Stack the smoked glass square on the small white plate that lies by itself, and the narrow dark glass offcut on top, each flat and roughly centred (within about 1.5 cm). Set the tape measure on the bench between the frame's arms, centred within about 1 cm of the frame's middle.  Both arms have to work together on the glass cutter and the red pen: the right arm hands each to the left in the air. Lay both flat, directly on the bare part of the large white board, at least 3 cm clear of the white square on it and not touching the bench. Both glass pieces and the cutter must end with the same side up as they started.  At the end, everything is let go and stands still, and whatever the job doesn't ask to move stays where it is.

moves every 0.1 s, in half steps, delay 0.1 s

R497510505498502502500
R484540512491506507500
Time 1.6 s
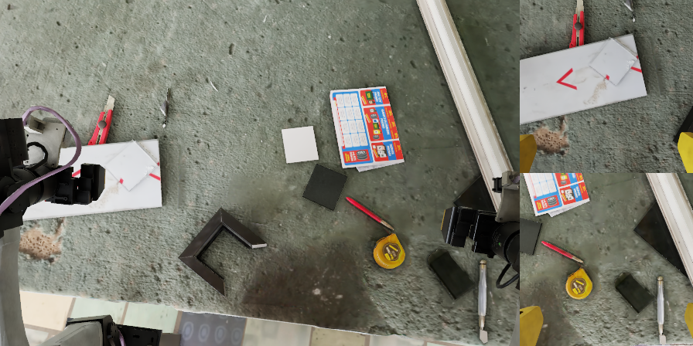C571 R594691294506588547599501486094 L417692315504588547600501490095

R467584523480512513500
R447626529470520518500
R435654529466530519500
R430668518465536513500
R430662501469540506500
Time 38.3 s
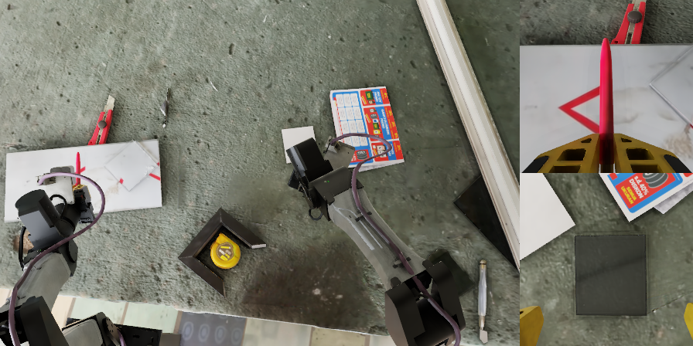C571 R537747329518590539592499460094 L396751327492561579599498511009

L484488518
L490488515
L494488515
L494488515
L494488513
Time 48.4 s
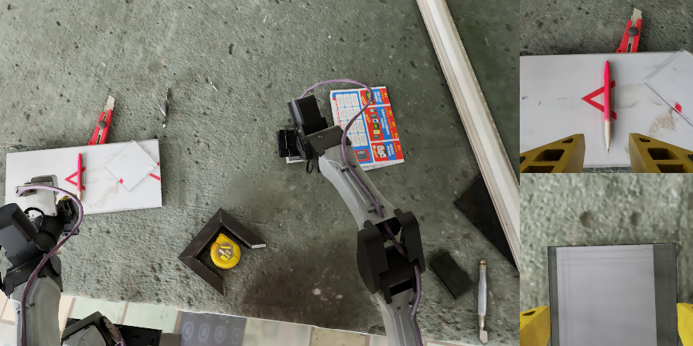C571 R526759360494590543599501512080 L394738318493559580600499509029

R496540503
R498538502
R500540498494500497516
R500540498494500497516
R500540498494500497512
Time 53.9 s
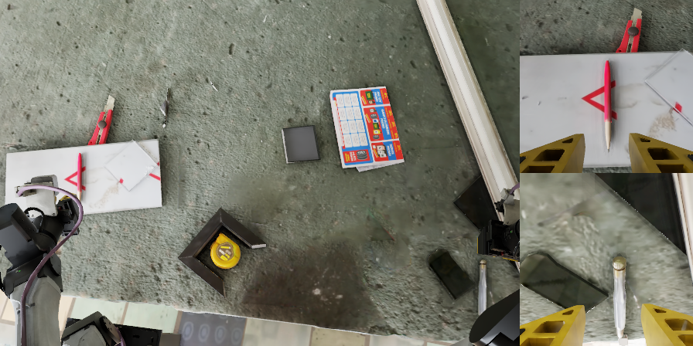C571 R625746290499599489598499480037 L394738318493559580600499510029

R496492472491498505500
R496494472493498505500
R498494472493498505500
R500494470493498505500
R497494474493498505500
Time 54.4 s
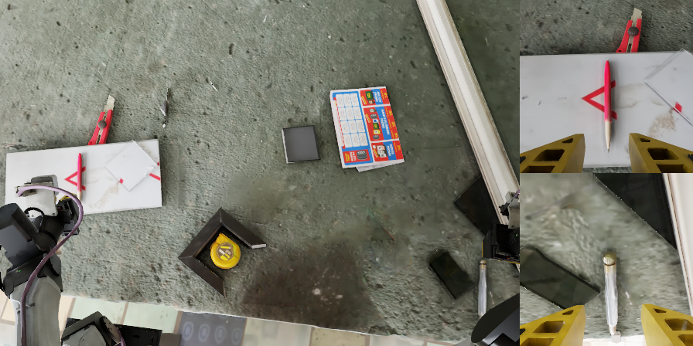C571 R627746288499599489598499480037 L394738318493559580600499510029

R491494479493498505500
R487494482493498507500
R485494482493498507500
R485494482493500507500
R485494482493500507500
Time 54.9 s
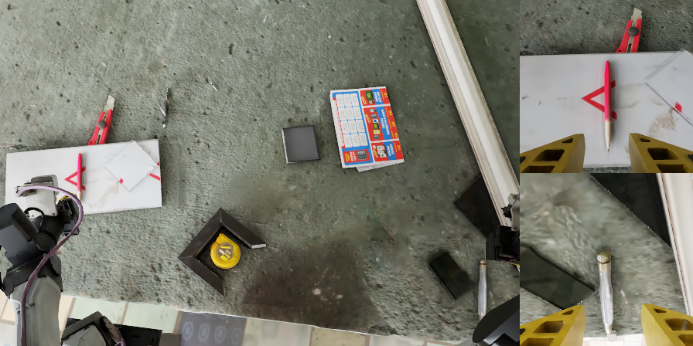C571 R628746287499599488598499481037 L394738318493559580600499510029

R488494484495500505500
R492496489
R495496493
R497496496
R498496498
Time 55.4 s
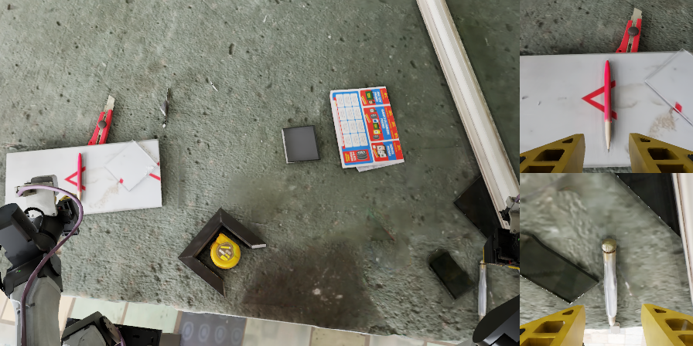C571 R627746285496599485598501481037 L394738318493559580600499510029

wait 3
R500510500
R500522502
R498544502
R501558504
R503550506
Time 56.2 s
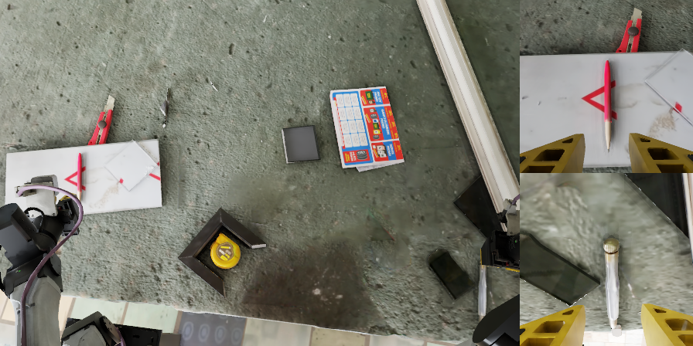C571 R626749284496599484598501481037 L394738318493559580600499510029

R505550509
R507550509
R503554504
R502552502
R502548502
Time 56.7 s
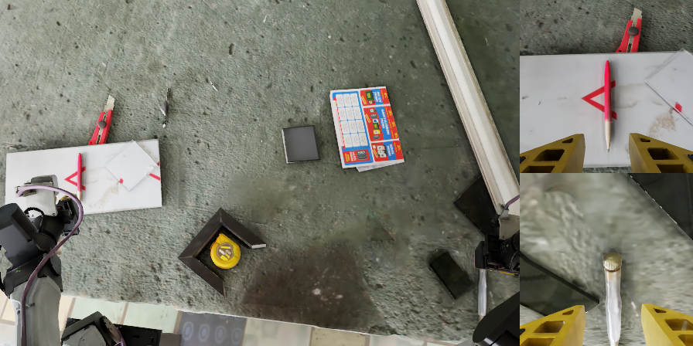C571 R626755284497599486598500481037 L394738318493559580600499510029

R502544502
R502536502
R502536502
R502536500
R500536498
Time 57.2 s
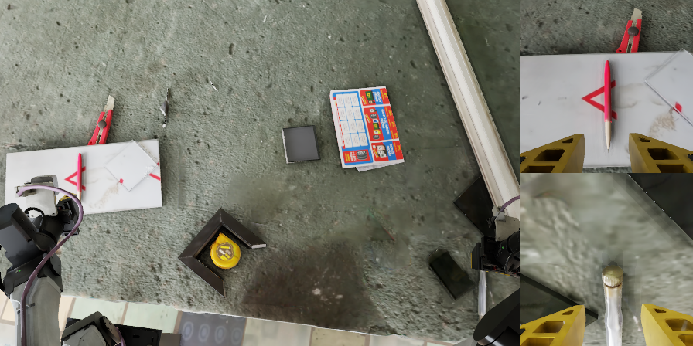C571 R626759284498599487598500481037 L394738318493559580600499510029

R499534496
R500532498
R499530496
R499526496
R497524496
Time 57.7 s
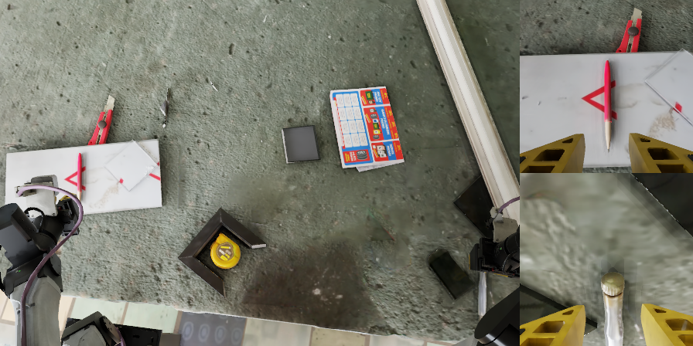C571 R626761284498599487598500481037 L394738318493559580600499510029

R498522498
R498522498
R497522496
R497520496
R498512498
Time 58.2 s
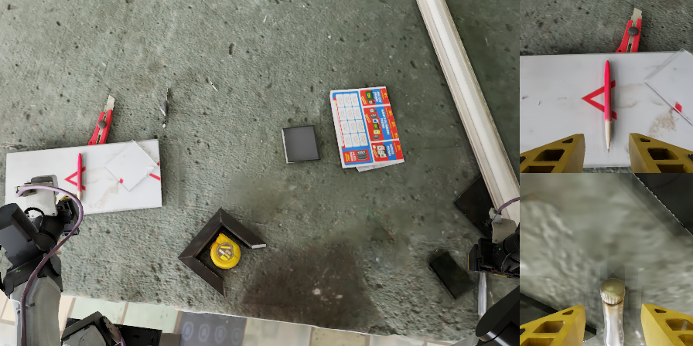C571 R626763284497599486598500481037 L394738318493559580600499510029

hold
hold
hold
hold
hold
R500500500500498500470 L508500499500502500512
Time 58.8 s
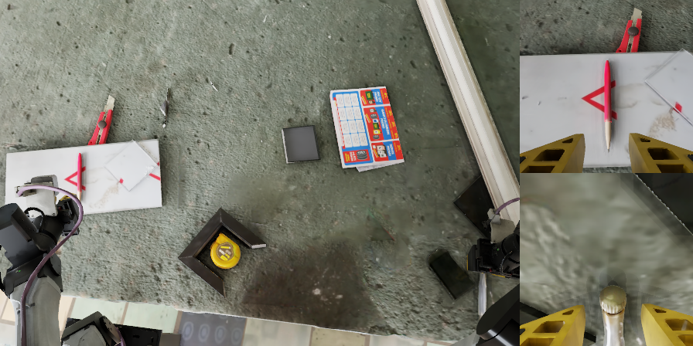C571 R626764284497599486598500481037 L394738318493559580600499510029

R500498500500498500470 L516498496500502500512
R500500500500498500485 L529498492500504500507
R500498500500500500493 L543498490
R500500500500500500493 L555500487498508498500
R500500500500500500493 L558502484498512498500
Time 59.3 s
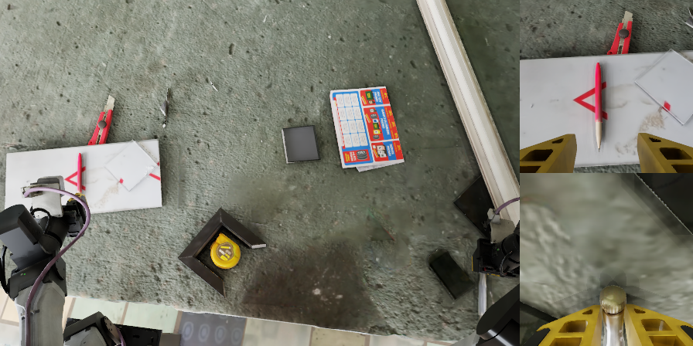C571 R626764284497599486598500481015 L399737317495558581600501506040

L560504482496516499500
L562506481494518499500
R502480502 L562506481494520497500
R503462504 L562506481494522497500
R503432504 L560506482494520499500
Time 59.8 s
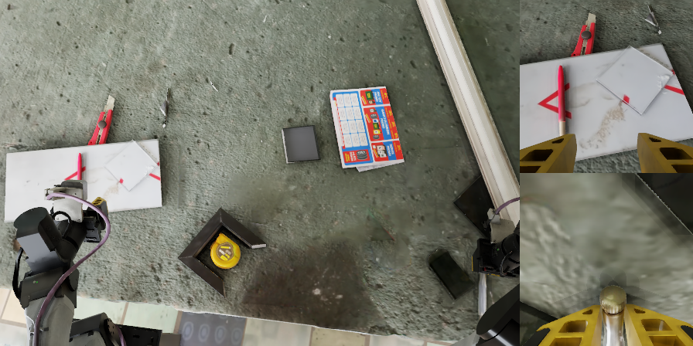C571 R626764284497599485598501482015 L411735315505558581600501493040

R501406506 L560506482494522499500
R499410504 L546508486494516499500
R472412504502504500490 L544506484494516499500
R446418505500508500490 L550504485494518501500
R450436505500508500490 L539502487496514501500
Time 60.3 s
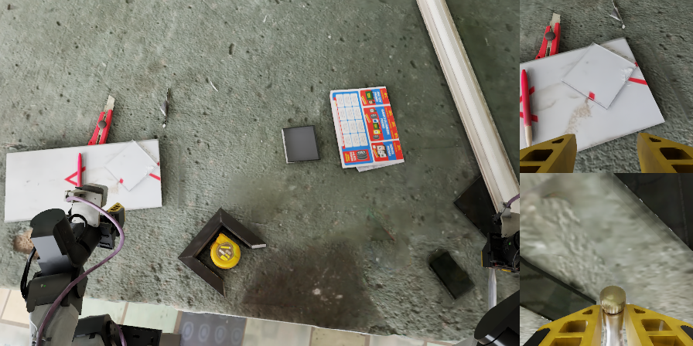C571 R626753285497599485598501481015 L422735313516560578598501480040

R439446510500514498490 L541498488498514500500
R431456513502520498490 L545496488498516500500
R418464517504526497490 L559494486498522500500
R406468519504528499490 L561494486498522500500
R403476515502532502490 L559490488498520500500
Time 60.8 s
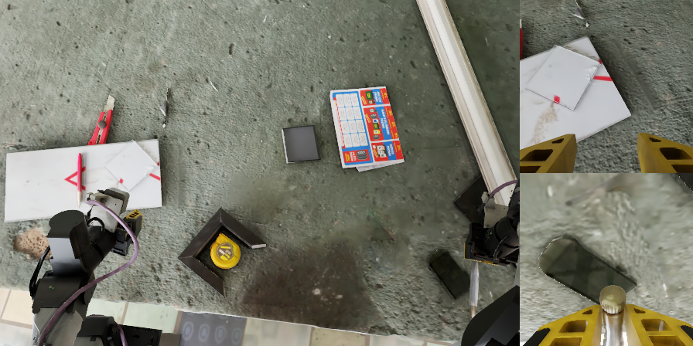C571 R613747288497599484597499477015 L432736310526562574594501466041

R405478513502534502490 L559488490498520500500
R405480513502534502490 L557482492500520500500
R405478513502534500490 L558478494500520500500
R407478515504536499490 L558476494500520500500
R407478515504536499490 L560478494500520500500
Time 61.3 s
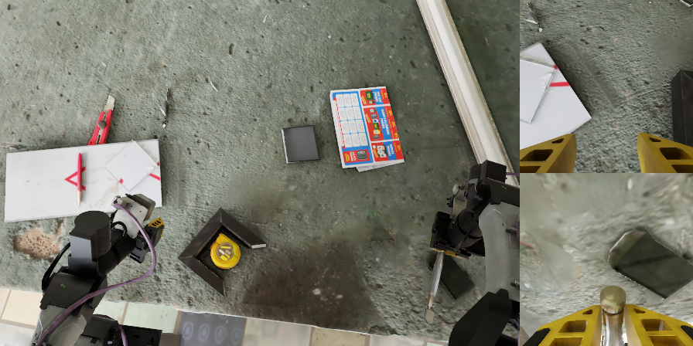C571 R595746292495599484594499465015 L445736307538564567587501450041

R407480513502536502490 L560478494502520498500
R407480515502536502490 L560480494502520498500
R407478515504536501490 L562478496502520498500
R409478516504536501490 L564472499504520497500
R410476520504536501490 L565468501506520497500
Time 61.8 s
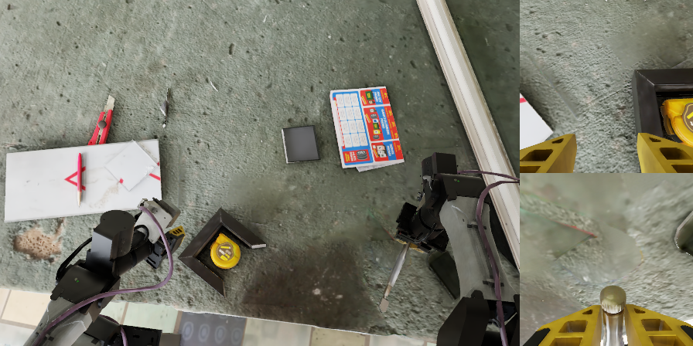C571 R577746295494599485588498452015 L457736303548566558577500436041

R410476524506536501490 L565468501506520497500
R409476529506536501490 L565468501505522495500
R409480529504536501490 L567468501505522495500
R409484529502536502490 L569470501505522495500
R409486529502536502490 L572468498505524495500
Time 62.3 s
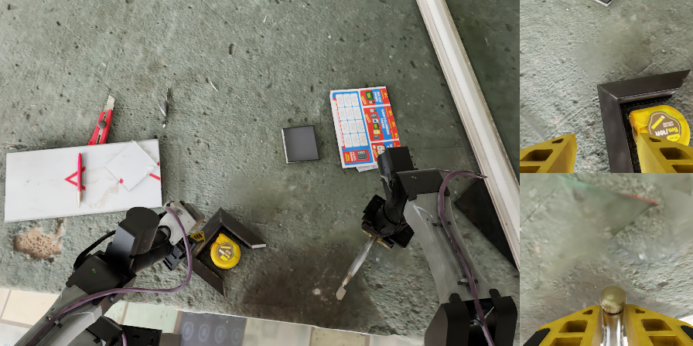C571 R560744298492599487580498439015 L469735301555568549567500426041

R409486527502536502490 L570468499505524493500
R407484529502536502490 L568468499505524493500
R407484529502536502490 L566470497505522493500
R407484527502536502490 L564472495505520493500
R408484523500534502490 L558472496505516493500
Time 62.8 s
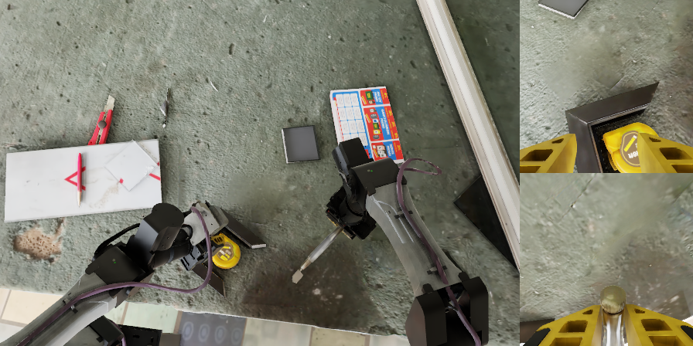C571 R542743303491599489569499428015 L480734299560569541557499418041

R408484523500534502490 L554472497505512493500
R410484522500534502490 L548472499505508493500
R418486517500532502490 L543474502505506493500
R443486510498526500490 L529476506505502493500
R450486507498520500490 L525478509505500493500
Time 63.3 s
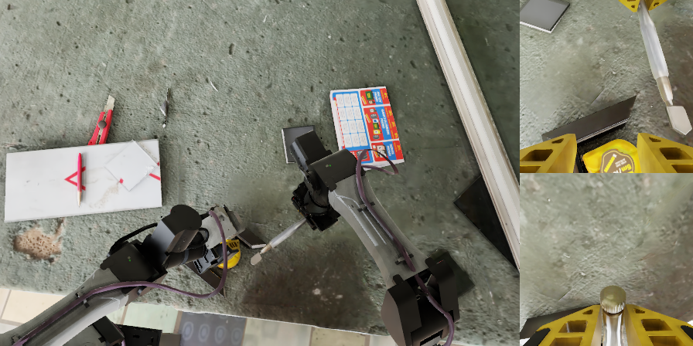C571 R525742308489599492558500419015 L487733297564568536550499413041

R457486508498516500490 L523478509505498493500
R457488508500514500490 L523478509503498495500
R460488503500510500490 L519478509503498495500
R466490503498510500490 L517476510505498493500
R472488504498508500490 L513480508503498495500
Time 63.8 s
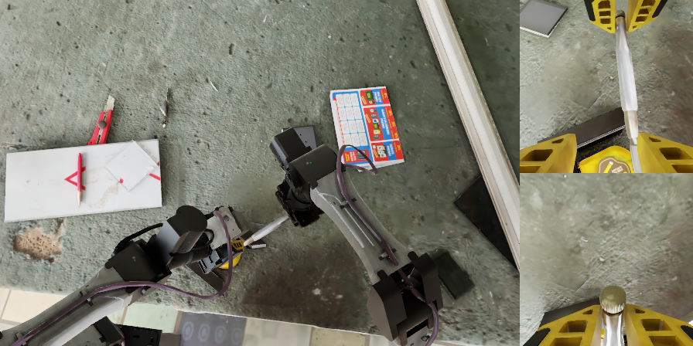C571 R518742309489599492553499415015 L489733297564568536550499413041

R474488503500508500490 L513482506503500495500
R480490501 L511482507503500495500
R480488499 L513482506503500495500
R478488501 L511484507
R476490503 L509488505
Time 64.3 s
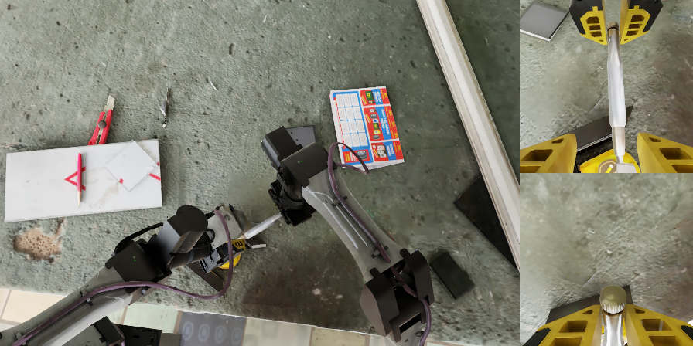C571 R514742310489599492551499414015 L490731297564567537550499413041

R480490501 L503496504
R486492498 L500500502
R492490497 L500500500
R492490499
R492490499
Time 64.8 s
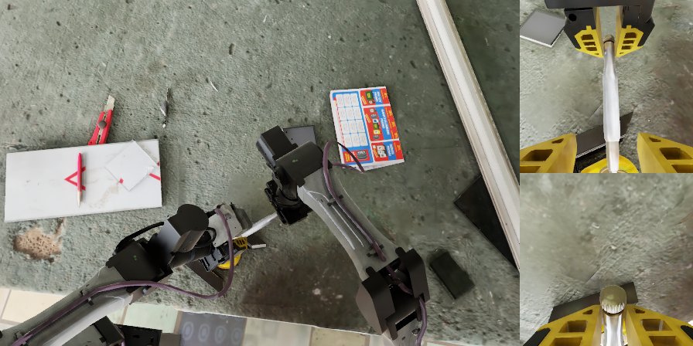C571 R513742310489599492551499414015 L491730298565566538550500413041

R492490499
R492492499
R496494499
hold
hold
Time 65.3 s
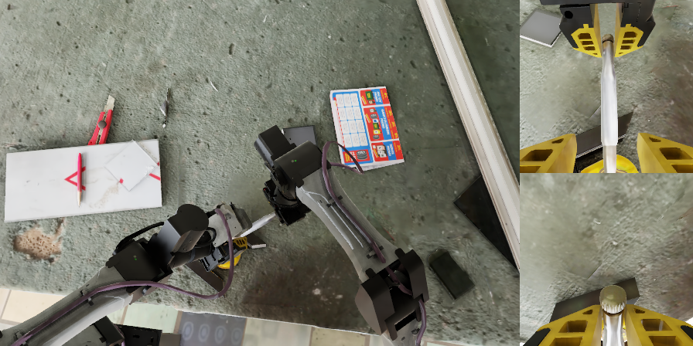C571 R512741310489599493550499413015 L491730298565566538550500413041

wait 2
L508508503
L517516508
L528524514
L532524516
L530516516
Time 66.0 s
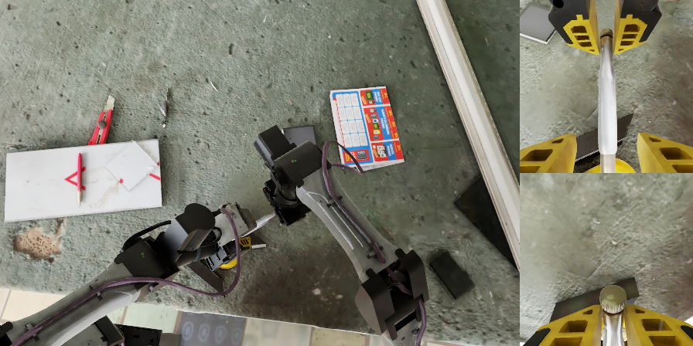C571 R512740310489599493549499413015 L493734299564568536550499413041

L528506516503498495500
L524502517505498493500
L522500515503498495500
L516500512
L515502510
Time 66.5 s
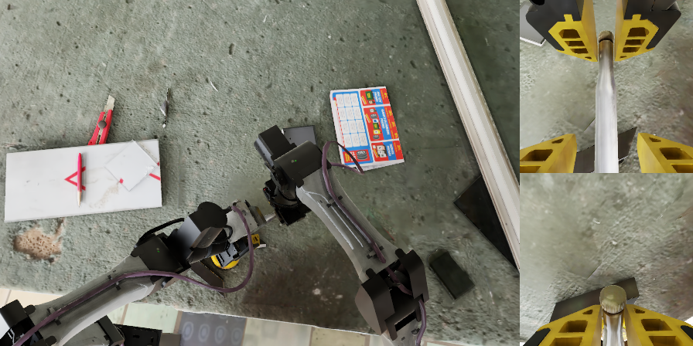C571 R512740310489599493549499413015 L497738301564567537550499414041

L515502510
L513504508
L513504506
L513502506
L511500505
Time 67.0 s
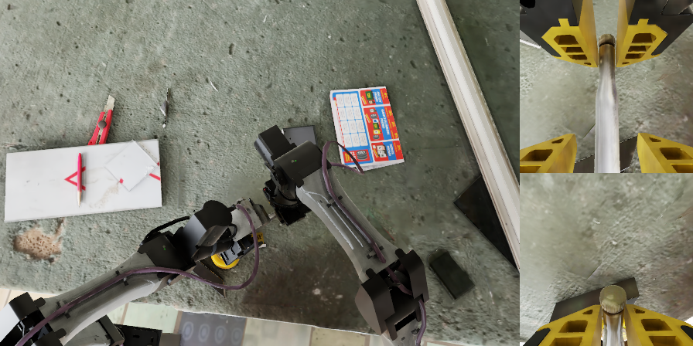C571 R512740310489599493549499413015 L499739302564567537551499414041

L507498505
L505496503
L505496503
L505498503
L502498502
hold
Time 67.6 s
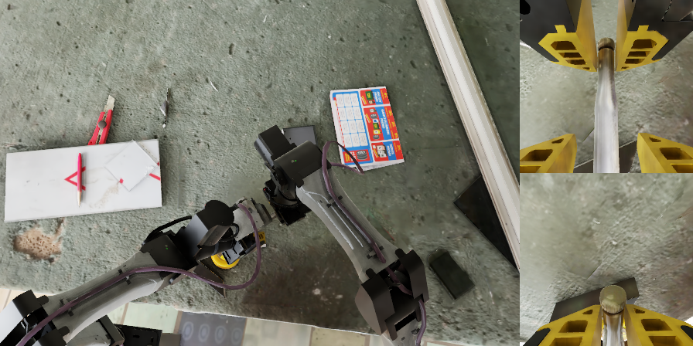C571 R512740310489599493549499413015 L500739302564567537551500414041

hold
hold
hold
L500500500500500500466
L500500500500500500466
